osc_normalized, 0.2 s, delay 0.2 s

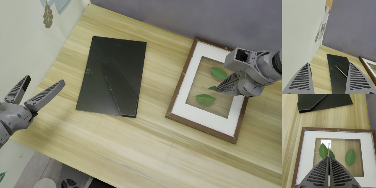R 567 -232 83, -2 32 -95, 100 7 0, 0. L 352 261 156, 92 0 -39, 13 -94 32, 119. Camera 190 -117 831, 33 14 -93, 40 -92 0

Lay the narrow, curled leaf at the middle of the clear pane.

[0.028, 0.004, -0.046, -0.003, 0.002, 0.000, 1.00, 0.000, 0.000, 0.000, 0.000, 0.000, 0.000, -0.98]
